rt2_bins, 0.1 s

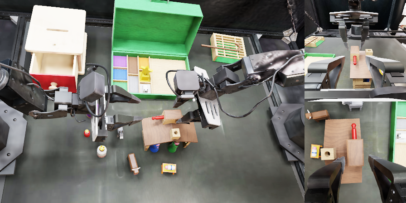R 17 -19 124, -2 46 -89, 100 5 0, 40. L 11 95 159, 3 -99 -12, -100 -3 0, 40. Camera -260 191 700, 46 -21 -86, -10 -98 19

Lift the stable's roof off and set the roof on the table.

0 128 129 127 130 128 128 62 128 128 128 128 128 128 64
